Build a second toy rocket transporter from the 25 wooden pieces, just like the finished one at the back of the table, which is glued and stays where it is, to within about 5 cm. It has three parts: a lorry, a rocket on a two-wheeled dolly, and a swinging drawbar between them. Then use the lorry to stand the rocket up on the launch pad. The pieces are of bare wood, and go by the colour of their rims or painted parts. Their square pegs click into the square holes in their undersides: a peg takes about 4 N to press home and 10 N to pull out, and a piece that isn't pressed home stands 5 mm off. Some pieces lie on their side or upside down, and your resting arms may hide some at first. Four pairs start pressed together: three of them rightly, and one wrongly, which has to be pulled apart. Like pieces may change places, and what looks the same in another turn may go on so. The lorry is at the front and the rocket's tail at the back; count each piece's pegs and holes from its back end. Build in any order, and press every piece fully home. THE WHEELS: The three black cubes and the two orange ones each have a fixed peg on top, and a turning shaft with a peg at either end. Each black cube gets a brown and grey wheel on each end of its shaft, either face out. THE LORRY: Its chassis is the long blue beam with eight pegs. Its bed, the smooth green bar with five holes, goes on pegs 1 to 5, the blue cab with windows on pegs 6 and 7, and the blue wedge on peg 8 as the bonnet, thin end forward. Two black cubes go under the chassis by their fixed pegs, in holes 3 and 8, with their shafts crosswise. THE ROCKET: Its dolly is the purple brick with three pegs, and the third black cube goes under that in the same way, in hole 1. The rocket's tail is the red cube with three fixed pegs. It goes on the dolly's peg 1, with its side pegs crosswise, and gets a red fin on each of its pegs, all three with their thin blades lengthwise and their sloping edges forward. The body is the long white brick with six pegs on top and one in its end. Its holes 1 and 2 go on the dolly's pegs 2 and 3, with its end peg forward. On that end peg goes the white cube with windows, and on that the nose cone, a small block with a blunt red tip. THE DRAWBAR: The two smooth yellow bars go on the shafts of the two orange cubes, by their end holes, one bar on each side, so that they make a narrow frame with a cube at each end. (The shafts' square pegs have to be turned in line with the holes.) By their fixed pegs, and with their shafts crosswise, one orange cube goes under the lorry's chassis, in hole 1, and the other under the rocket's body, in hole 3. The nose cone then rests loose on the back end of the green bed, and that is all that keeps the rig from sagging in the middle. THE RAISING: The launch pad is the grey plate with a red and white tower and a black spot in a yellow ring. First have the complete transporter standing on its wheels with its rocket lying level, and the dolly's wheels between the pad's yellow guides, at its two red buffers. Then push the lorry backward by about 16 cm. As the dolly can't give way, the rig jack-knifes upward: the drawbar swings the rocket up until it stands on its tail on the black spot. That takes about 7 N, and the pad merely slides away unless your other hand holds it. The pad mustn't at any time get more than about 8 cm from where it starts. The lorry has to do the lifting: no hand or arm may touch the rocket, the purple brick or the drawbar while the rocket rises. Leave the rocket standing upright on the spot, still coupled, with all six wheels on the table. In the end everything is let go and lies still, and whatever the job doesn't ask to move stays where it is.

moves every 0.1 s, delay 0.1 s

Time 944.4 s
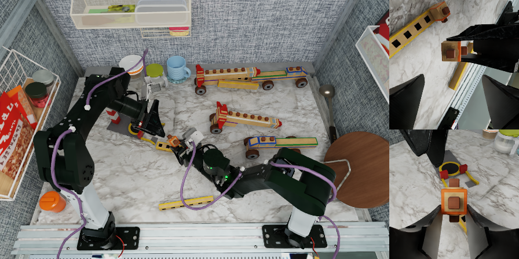C558 R479682351428502569569500572032 L469670355578562495552431450080

R495488501502500503490 L501497497
R497491501502500502490 L501498498
R497491501 L500498498
R497491501502500502490 L500498499
R497491501
R497491501
R497491501
R497491501
R497492501
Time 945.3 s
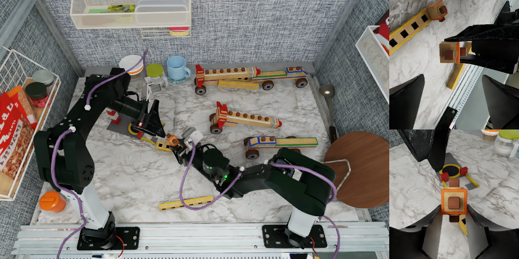C558 R478680351428501569569499572032 L469670354579562494552430451080

R498494501
R499496500
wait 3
L505503500
L511507500
L516511500
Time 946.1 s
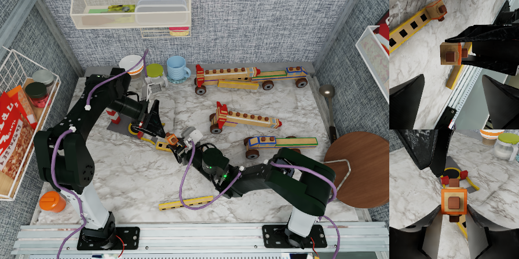C558 R477679351428499569569499572032 L470670354579562494552429451080

L517514501
L515514502
L512512504
L509509505503498500500
L507508505503499500500
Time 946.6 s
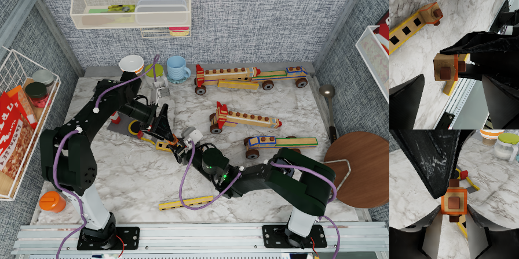C558 R477679351428499569569499572032 L476674352579561492551428452080

L506508505503499500500
L506509504503499500500
L504509503
L505509503
L505508503
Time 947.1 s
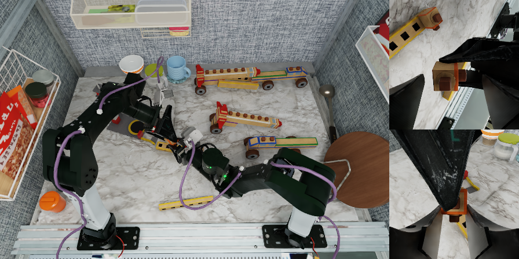C558 R477679351428499569569499572032 L479676352579561492551428452080

L504508503
L502506503
L500504503503499501500
L499504503503499501500
L498504503
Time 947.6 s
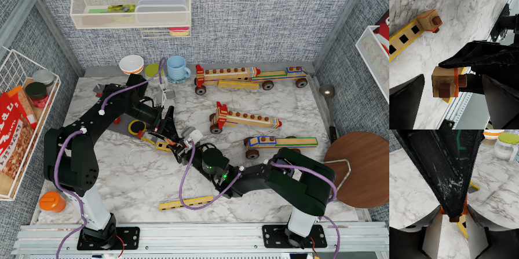C558 R477679351428499569569499572032 L480677352579561492551428452080

L498504503503499501500
L498504502
L498504503
L498504502
L498504502
L498504503
L498504502
L498504503
L498504503
L498504503
L498504503
L498504503
L498504502
L498503502
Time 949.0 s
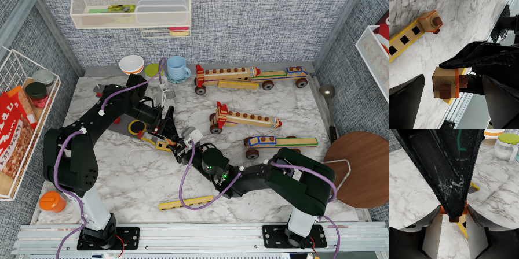C558 R477679351428499569569499572032 L480677353579560493550428452080

L498502502
L498502502
L498503502
L498503501
L498503501
L498502501
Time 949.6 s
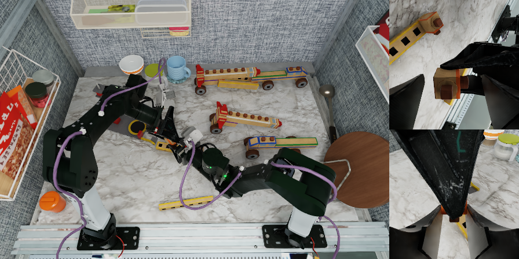C558 R477679351428499569569499572032 L480677353580560494550429451080

L498502501
L498502501
L498502501500500502460
L498502501500500502460
L498502501500500502460
L499501500500500501460
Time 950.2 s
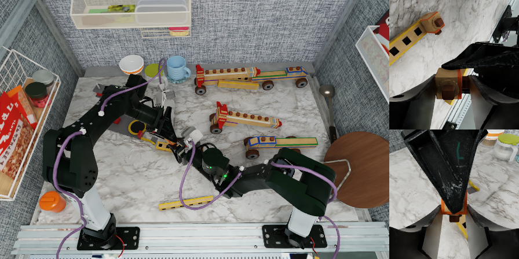C558 R477679351428499569569500572032 L480677353579561494551429451043

L499501500500500501460
L499501500500500501460
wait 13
R500501500500500500519
R500501500500500500519
R500501500500500500518
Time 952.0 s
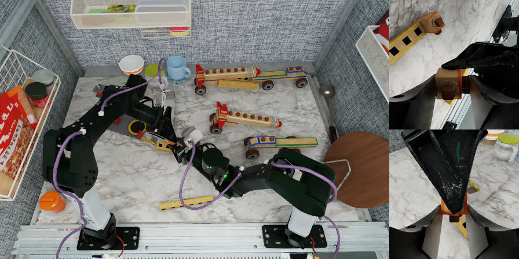C558 R477679351428498569569500572040 L480678353579561494551430451043

hold
L502498501
L502497501
L502498501
R509502491 L496500506504503499490
R518502482 L490502512507506500490
R509512474494500499500 L487506513513510502490
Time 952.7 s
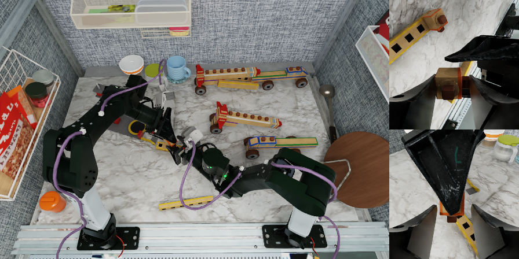C558 R478678351428498569569500572049 L479678353577563494552431450043

R497522471488500499500 L486513514516513504490
R479531476483500498500 L483520511517515506490
R472541482479501496500 L483522510518517507490
R470544489479503494500 L483522511519518507490
R473548490480503493500 L483521512519519507490
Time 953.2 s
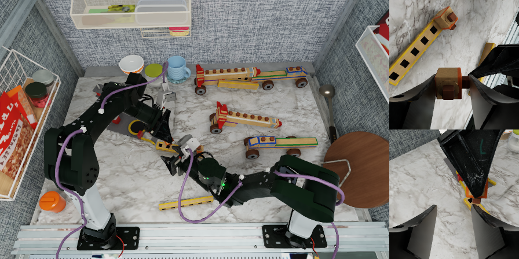C558 R470679341426503567567511574049 L475681355573568494543448427043

R479549488481503492500 L483520512519519507490
R482547488483503492500 L483520512518520508490
R486544489485503492500 L483520512517521508490
R488541490487504493500 L483520511517521508490
R494542493489503493500 L484520511516522508490
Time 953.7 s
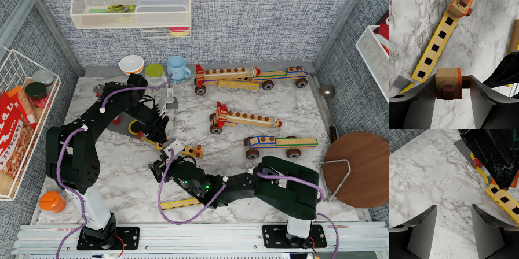C558 R461687337426514566568519571049 L471685358566575494528467410043

R499543496492503493500 L484519509516522508490
R504537499494503494500 L484520508515523508490
R505529500495502495500 L484520508514523508490
R504520500496502496500 L484520508513523508490
R504517500497502497500 L484521507512524508490
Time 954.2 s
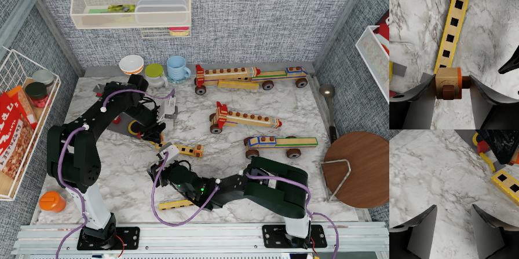C558 R460694335428520566569521569049 L466689361558581494505490401043

R504517500497501496500 L488523505509520507490
R504517500497501496500 L491524502506516505490
R504517499497501496500 L494525500503511504490
R504517499497501496500 L495523498500507503490
R504517499497501496500 L498524498499504502490
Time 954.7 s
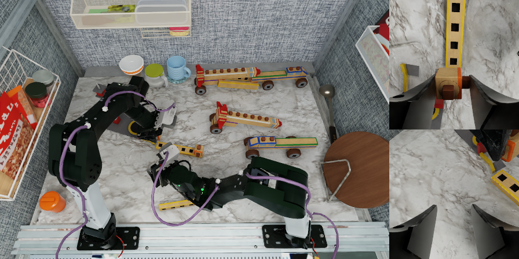C558 R460694335428520566569521569049 L463693363552585494484502401043

R504517500497501496500 L500523498498502502490
R504517500497501496500 L501524497497501501490
R504517500497501496500 L502524497497501501490
R504517499497501496500 L501522497497500501490
R504517500497501496500 L501519497497500501490
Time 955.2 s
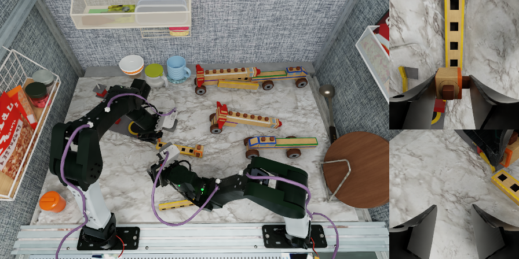C558 R460694335428520566569521569049 L464696363551586493482503402043

R504517500498501496500 L500517497497500501490
R504517500498501496500 L500515497496500501490
R504517500498501496500 L499515496496500501490
R504515500498501496500 L499515496496500501490
R504515500498501496500 L499514496496500501490
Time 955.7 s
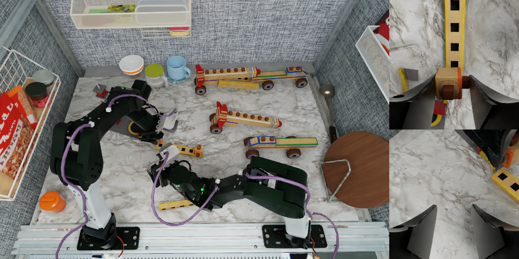C558 R460695335428520566569521569049 L464697364551586493481504402043

R504515500498501496500 L499514496496500501490
R504515500498501496500 L499514496496500501490
R504514500498501496500 L499514496496500501490
R504515500498501496500 L499514496496500501490
R504514500498501497500 L499512496497500501490
R503513500498501497500 L499509497
R503512500498501497500 L499503498
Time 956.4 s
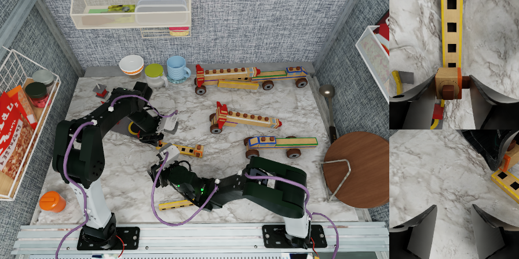C558 R460696335428521566570521569049 L464700363550586491481500402043

R503511500498501497500 L500500500
R503511500498501497500
R503510500498501497500
R503510500498501497500
R503510500499501497500
R503509500
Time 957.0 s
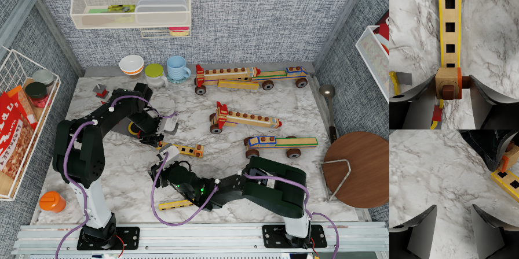C558 R460696335429522566570521568049 L463701362550586490481500402043

R503509500
R502509499
R502509499
R502509499
R502509499
R502509499
R502509499
R502507499
R502504500
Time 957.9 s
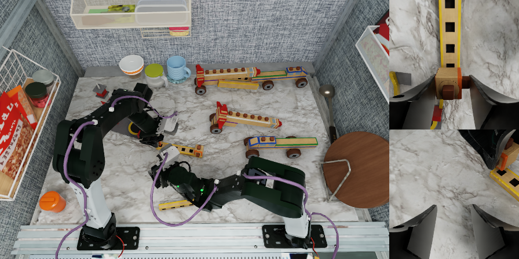C558 R460698335429523567571520568049 L463701362550586490481500402043

R501502500
R501502500
R501502500
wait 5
L502501500
L504502500501501500490
L505504501
L504505501
L502505502
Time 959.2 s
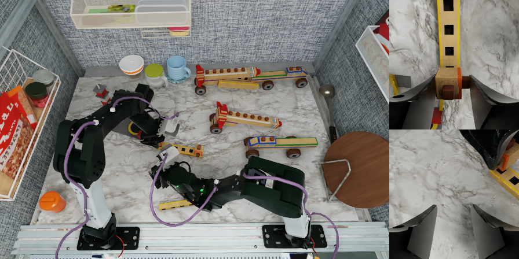C558 R461698335430524567571520568049 L465701362550586490480500402043

L500506502
L500504502
L500503502
L500503502
L500503501
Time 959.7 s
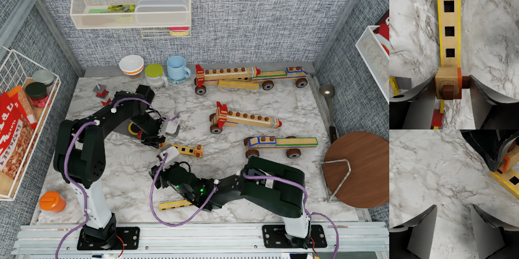C558 R461698335430524567571520568049 L465702362550586491480501402043

L500503501
L500503500
L500502500
L500502500
L500502500
L500502500
L500502500
L500502500
L499502500
L500502500
hold
L500502500
L500502500
L500502500
L499507499498500501490
L499512498496500501490
L499514498496500501490
L499515497495500501490
L498515497496500502490
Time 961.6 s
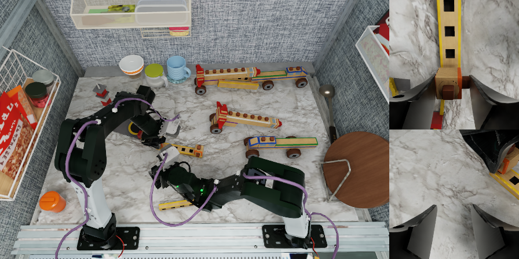C558 R461698335430524567571520568049 L465705362549586489480499402043

L496515496496499502490
L495517494496499503490
L494520493495499504490
L492523491495499505490
L491525490494499506490
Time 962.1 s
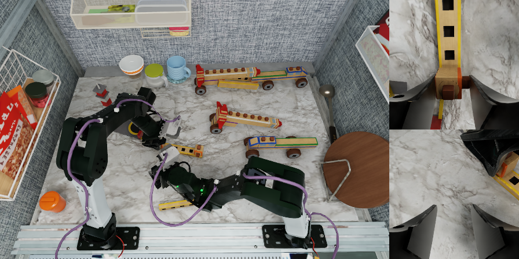C558 R461698335430524567571520568049 L465706362549586489480499402043

L489528489493499506490
L488530487492499507490
L488530487492499507490
L488529488492499507490
L488529487492499507490
L488529487492499507490
L491523490494499505490
L493517493495500504490
L496511495497500502490
L498506498498500501490
L500500500500500499490
L503494503501500498490
L503494503
L503494502
L503494502
L503494502
L503494503
L503494502
L502495502
L503495502
L502495502
L502495502
L503495502
L503495502
L503495502
L501499500500500499490
L499503499499500500490
L498506498499500501490
L498507497498500502490
L498507498498494502490
L499507498498489501490
L499507499499485501490
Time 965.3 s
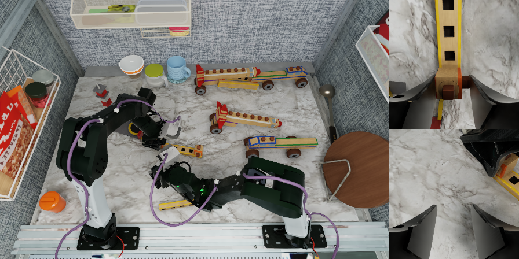C558 R461698335430524567571520568049 L465707362549587490482499402043

L499507499499482501490
L499507499499481502490
L499507499498480502490
L499507499498480502490
L499507499498480502490
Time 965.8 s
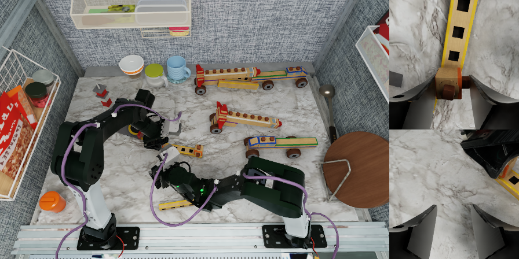C558 R461698335430524567571520568049 L465707363550586500501500400043

L499507499498479502490
L498507500499479502490
L498507500499479502490
L498507500499479502490
L498507500498479502490
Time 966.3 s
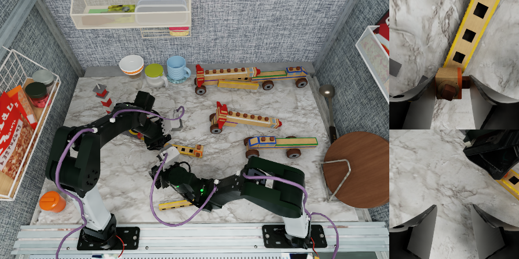C558 R461698335430524567571520568049 L465707364548587513526500403043

L498507500498479502490
L498507499498484501490
L497507498499489501490
L499505499500494501490
L500502499500497501490
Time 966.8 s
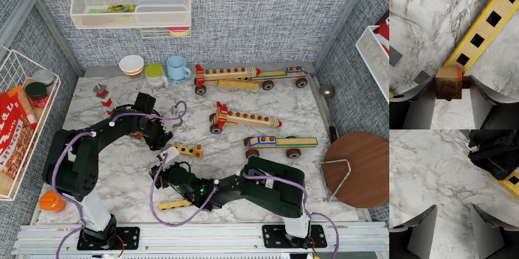C558 R461698335430524567571520568049 L465707364546587520541499409043

L499502499
L499503499
L499502499
L499502499
L499503499
L499503499
L499503499
L499502499
L499503499
L499503499
L499503499
L499503499
L499502499
L499502499500500501519
L499502499500500500519
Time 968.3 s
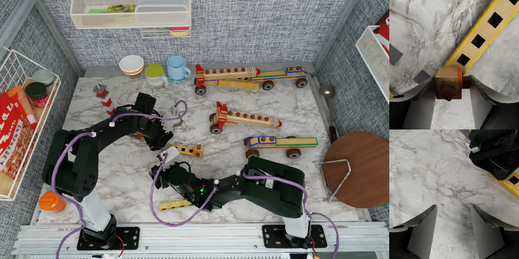C558 R461698335430524567571520568049 L465707364545587521543499410043

L499502499500500500518
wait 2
L500500502
L500500502
R513495503499502498500 L500500502
R526490507499504495500 L500499502
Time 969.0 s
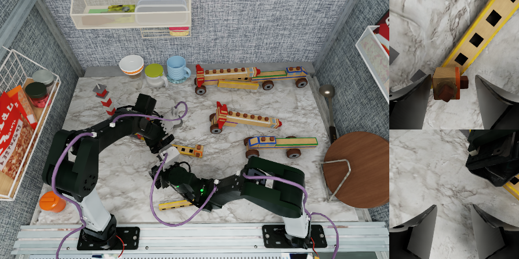C558 R461699335430524567571520568049 L465707363545587520543499410061

R538485510499505493500 L500499503
R543472515499507493500 L500499502
R539468516500507495500 L500499502
R541473514500507493500 L500499502
R544482511499506491500 L500499503
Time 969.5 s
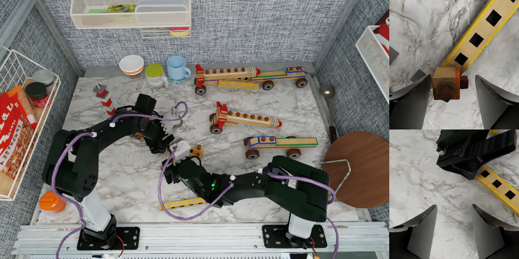C558 R473694338436530570576516563049 L465707363545587520543499410061

R540490509498505490500 L500499502
R541487510498505490500 L500499502
R542485511497505490500 L500499502
R537488508498504491500 L500499502
R539487508497503491500 L500499502
